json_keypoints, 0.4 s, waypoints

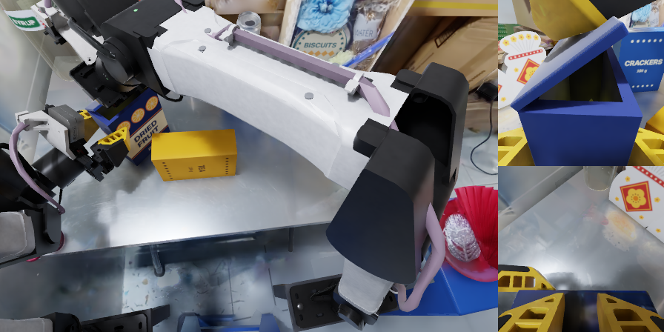R 393 144 198, 48 48 -73, 71 -70 1, 21. L 355 162 128, 74 -67 -8, -67 -74 -1, 49. Camera 59 -8 551, 40 -15 -91, -16 -98 9
{"right": {"points": [335.0, 86.6, 285.7, 378.1, 158.5, 197.4, 407.6, 129.5, 197.8]}, "left": {"points": [266.2, 242.1, 137.9, 331.6, 136.1, 127.5, 378.2, 187.5, 127.9]}}

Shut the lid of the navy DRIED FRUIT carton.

{"right": {"points": [320.5, 70.4, 273.4, 363.9, 144.0, 186.6, 393.4, 115.5, 186.8]}, "left": {"points": [266.3, 242.7, 138.1, 336.5, 141.5, 127.5, 375.7, 185.9, 128.3]}}
